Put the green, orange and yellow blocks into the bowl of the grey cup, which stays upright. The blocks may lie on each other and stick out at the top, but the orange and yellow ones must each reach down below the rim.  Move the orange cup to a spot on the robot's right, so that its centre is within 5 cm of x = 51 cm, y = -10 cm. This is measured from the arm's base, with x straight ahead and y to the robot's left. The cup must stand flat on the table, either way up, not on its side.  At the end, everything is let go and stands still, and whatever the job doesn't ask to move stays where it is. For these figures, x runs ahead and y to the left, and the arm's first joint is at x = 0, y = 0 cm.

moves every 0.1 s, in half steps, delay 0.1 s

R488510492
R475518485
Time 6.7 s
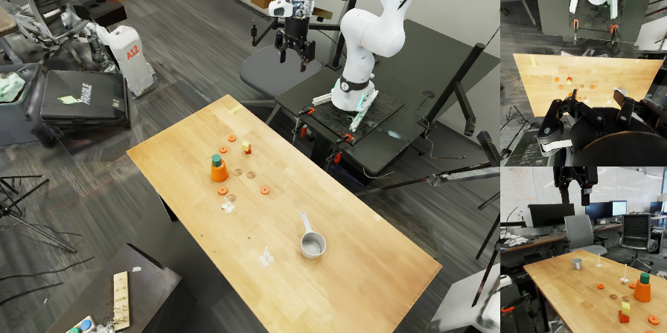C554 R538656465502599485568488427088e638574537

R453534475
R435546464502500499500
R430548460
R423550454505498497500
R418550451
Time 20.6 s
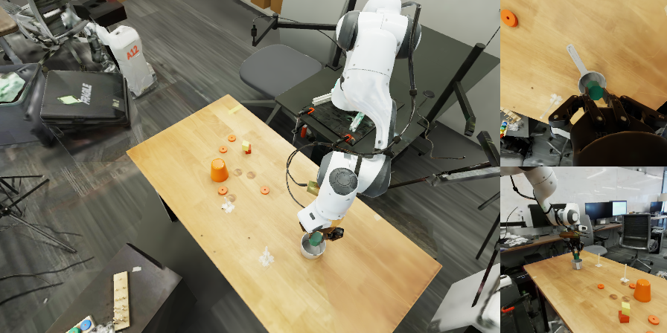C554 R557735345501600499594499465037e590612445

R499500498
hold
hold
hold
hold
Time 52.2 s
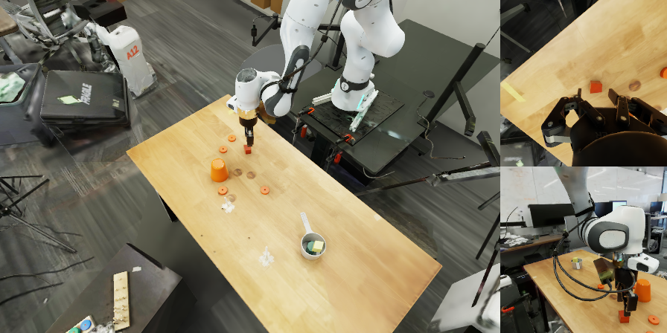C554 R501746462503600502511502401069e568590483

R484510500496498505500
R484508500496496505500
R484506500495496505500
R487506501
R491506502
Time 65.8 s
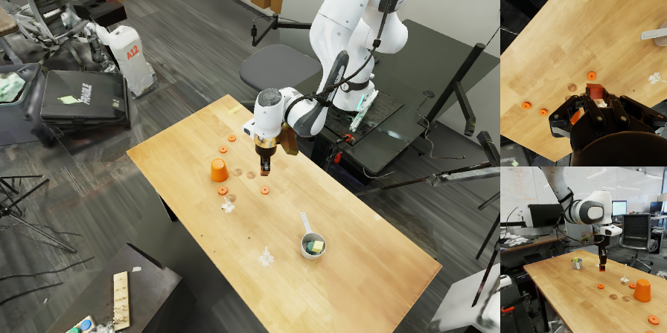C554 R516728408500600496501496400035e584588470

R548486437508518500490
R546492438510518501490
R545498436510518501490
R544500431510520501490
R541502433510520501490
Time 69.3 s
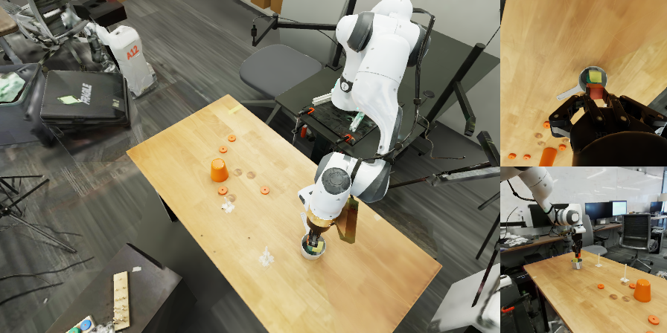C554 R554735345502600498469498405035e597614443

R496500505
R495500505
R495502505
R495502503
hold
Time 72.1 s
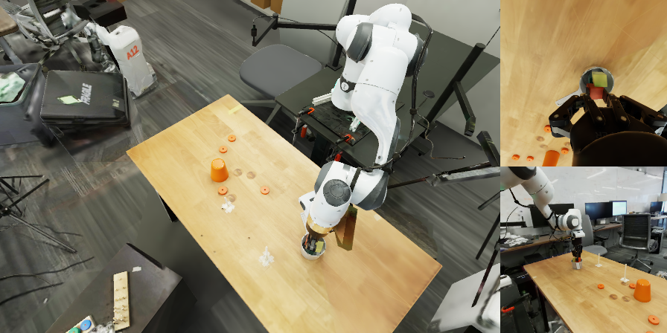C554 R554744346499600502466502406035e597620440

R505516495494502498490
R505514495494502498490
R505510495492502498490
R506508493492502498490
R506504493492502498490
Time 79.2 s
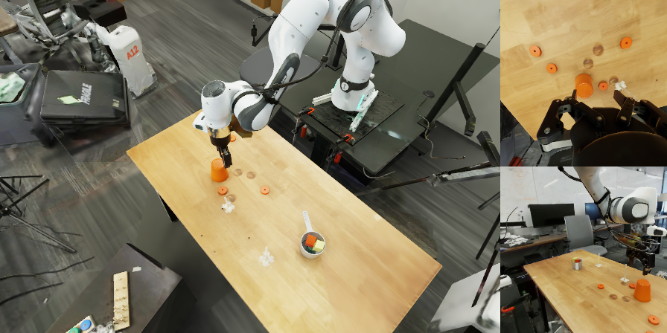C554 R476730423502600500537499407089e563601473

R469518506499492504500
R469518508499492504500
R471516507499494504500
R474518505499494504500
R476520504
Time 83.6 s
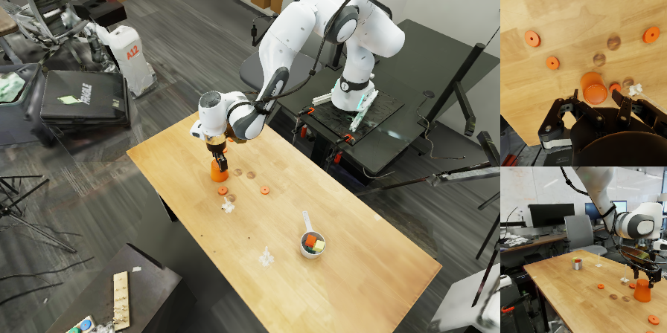C554 R470743427500600500541500409083e557610472

R493524494
R493518494
R491514493
R491512493
R491512493
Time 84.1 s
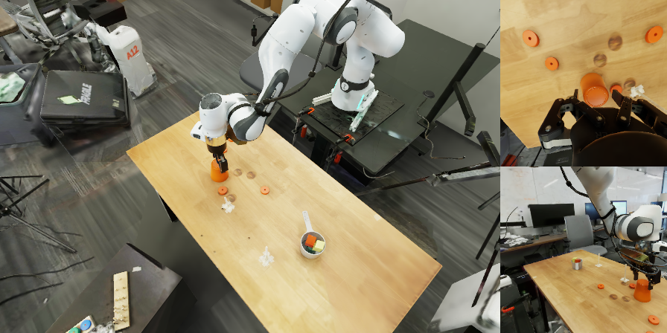C554 R471745427500600501541500409083e556611472

R493512494
R493510494
R495506495
R497502495
R499500496
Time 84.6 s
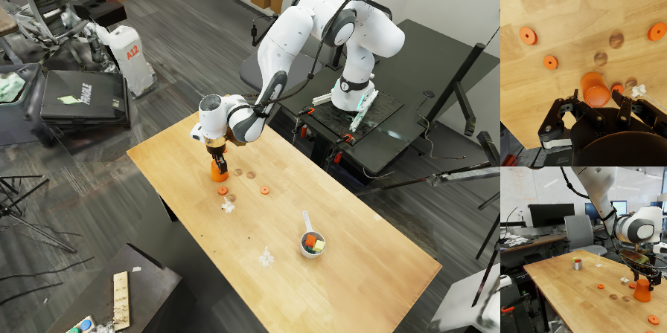C554 R470747427500600500541500409083e556612472

hold
hold
hold
hold
hold
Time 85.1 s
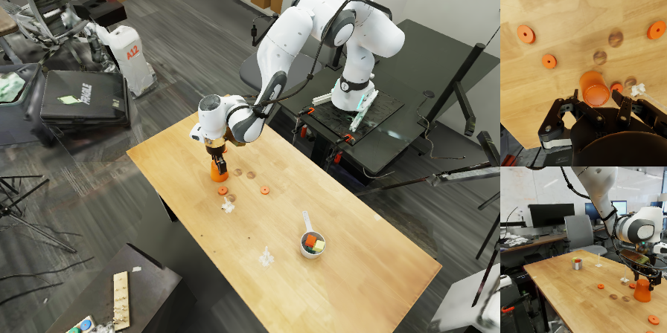C554 R469747426500600499541499409083e555613472

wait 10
R501498502502500499460
R501498502502500499460
R501498502502500499460
R501498502502500499460
R501498502502500501460
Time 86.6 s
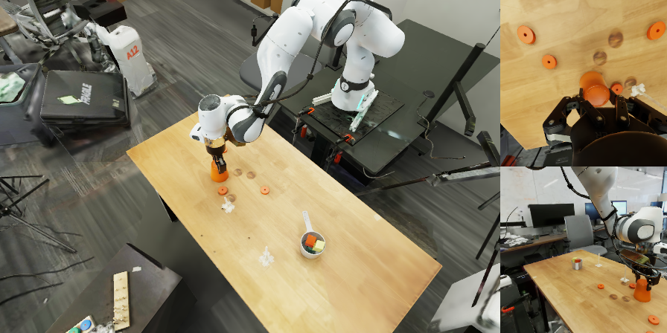C554 R470747426500600499541499409062e555613472

R500498500502500501460
R500498500502500501460
hold
hold
hold
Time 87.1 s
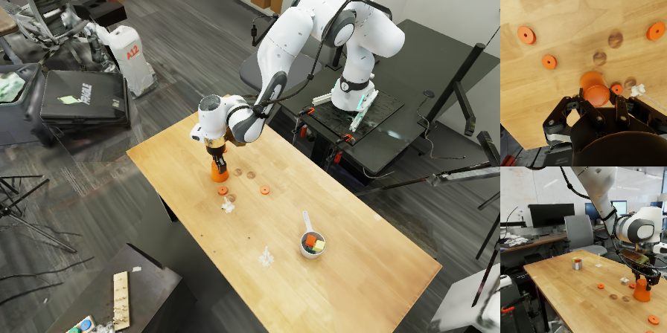C554 R470747426500600500541499409062e556613472

hold
R501482504
R504464507
R527452524
R547442542
R562446552
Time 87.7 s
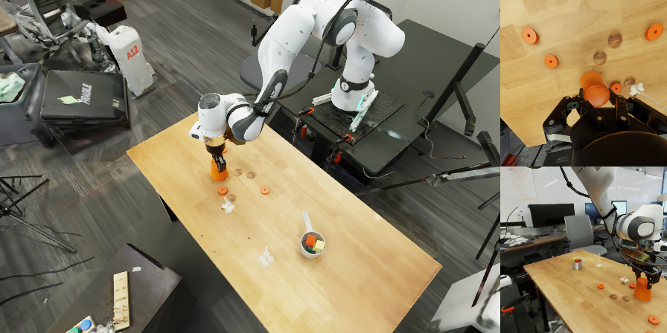C554 R470744427500600500541500409062e557611472

R578456565
R584466571
R583476568
R586484571
R586488571497496503490
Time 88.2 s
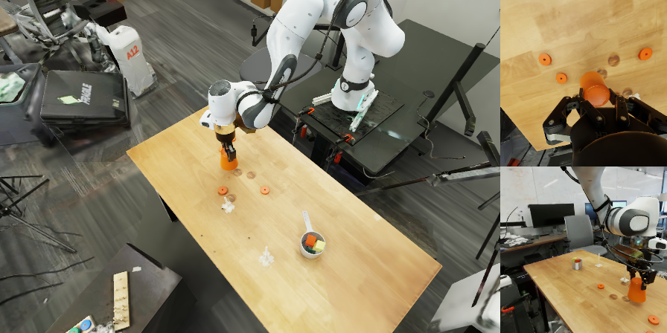C554 R481739437502600501539500408062e562599477

R583490568496496505490
R580494565496496505490
R572498561496496505490
R564498553496496505490
R554498546495496505490
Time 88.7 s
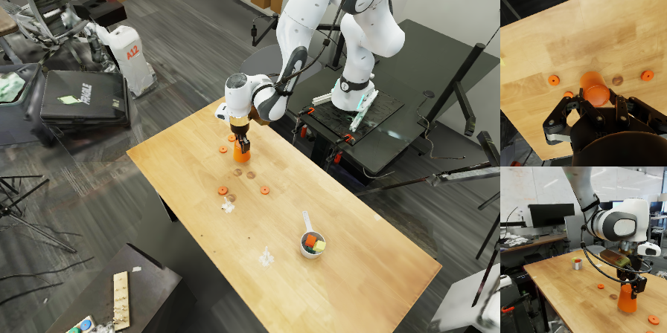C554 R494740448503600502540501408062e567592481

R535494530495498505490
R523498521494498507490
R515504512494498507490
R512508508494498507490
R511510507495498505490
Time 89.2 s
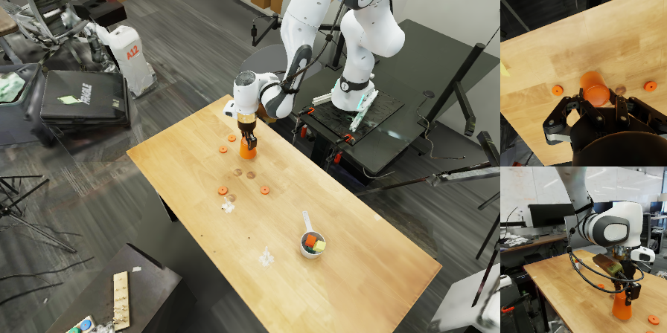C554 R500743454502600502540501408062e569590482

R507508504495498505490
R502510499495498505490
R499514498493498504490
R497520495493498504490
R495518495495498505490
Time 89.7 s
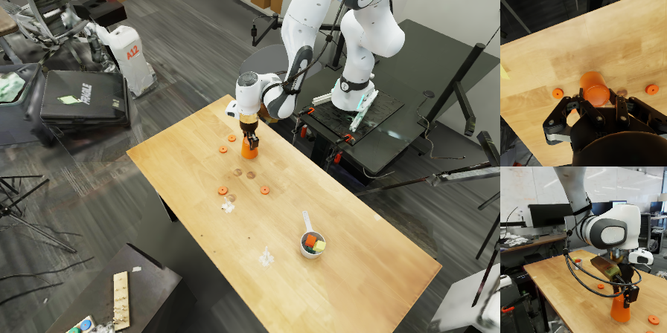C554 R501744455503600502540501408062e569590482

R495514495495498505490
R493510494495498505490
R494506492495498505490
R492504492495498505490
R492504492495498505490
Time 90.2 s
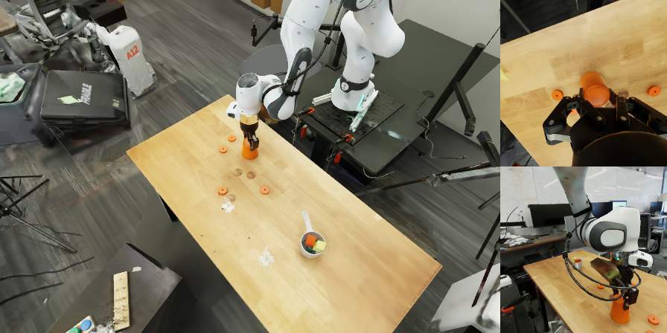C554 R502746455502600502540501408062e568591482

R495504495495498505490
R498504499
hold
hold
hold
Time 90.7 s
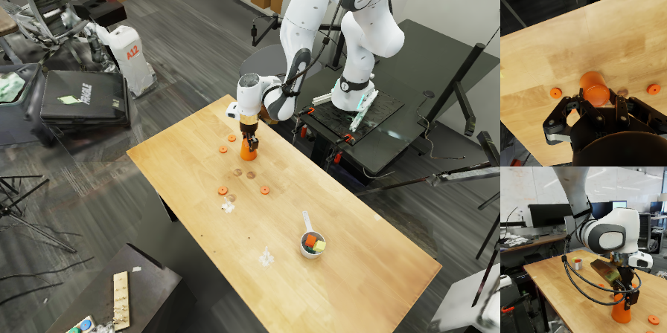C554 R501746454500600500541500409062e567591482

hold
R502496499
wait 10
R500498500500500500524
R500498500500500500524
R500500500501500498524
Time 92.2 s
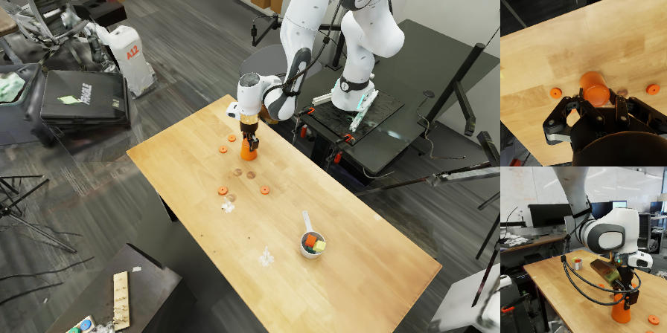C554 R501746454500600500541500409066e567591483

R500500500501500498516
R502502501501500498507
hold
hold
hold
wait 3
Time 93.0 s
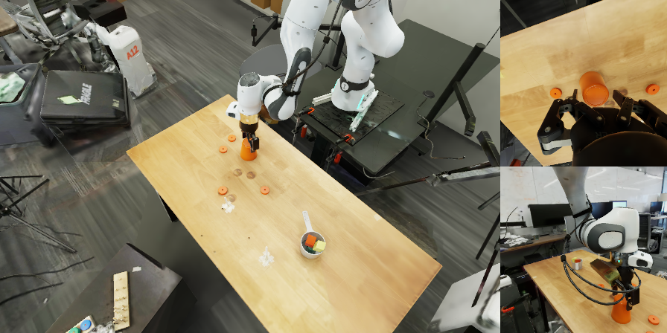C554 R501746454500600500541499409086e567591483

hold
R498482499
R496466499
R496440499
R496420501
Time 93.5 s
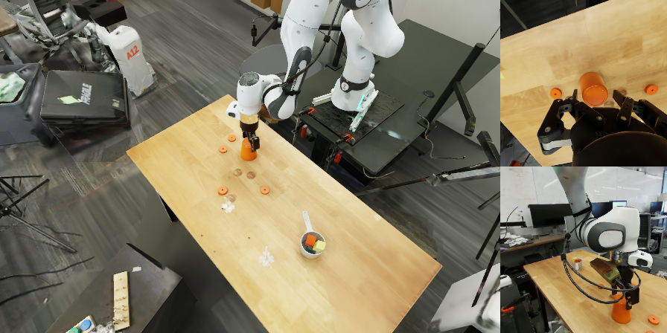C554 R501745454501600499541499409086e568590483

R498414501
R503418505
R506436508
R507452512
R507472512
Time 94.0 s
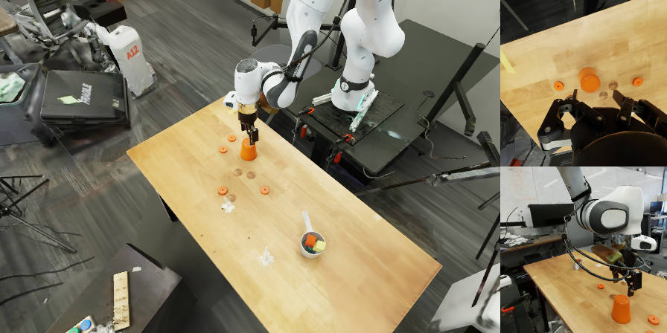C554 R500731453502600498540497409086e574584487

R505486514
R503494511505500504500
R501498511505500504500
R499498510505500504500
R497496510
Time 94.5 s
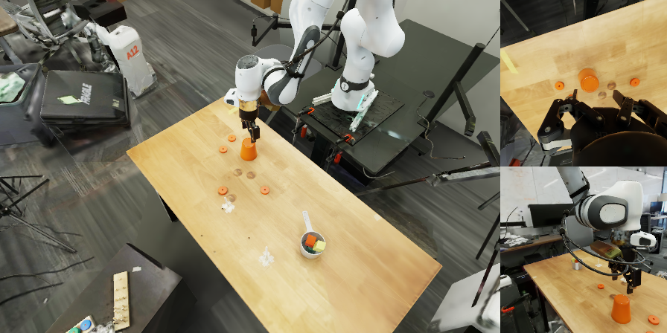C554 R501729453502600498541497409086e576582489

R498496508
R499496504
hold
hold
hold
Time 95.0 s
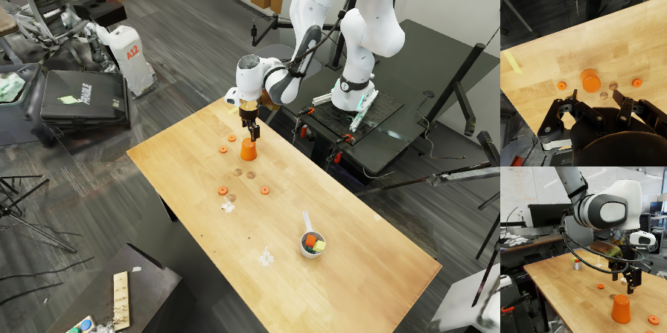C554 R501728454501600500541500409086e577582489

hold
hold
hold
hold
hold
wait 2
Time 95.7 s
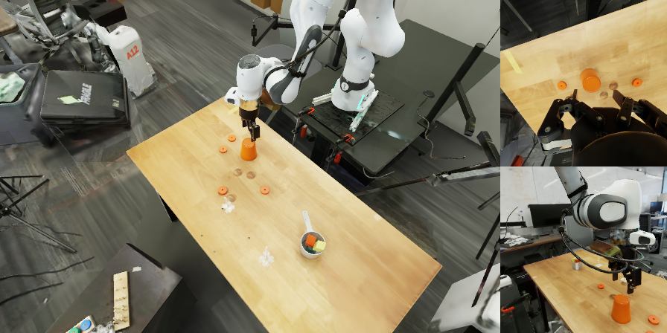C554 R501728454500600500541500409086e577581489

hold
hold
hold
hold
hold
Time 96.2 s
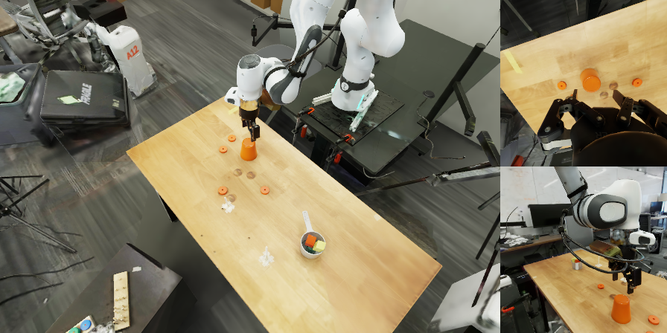C554 R501728454500600500541500409086e577581489

done
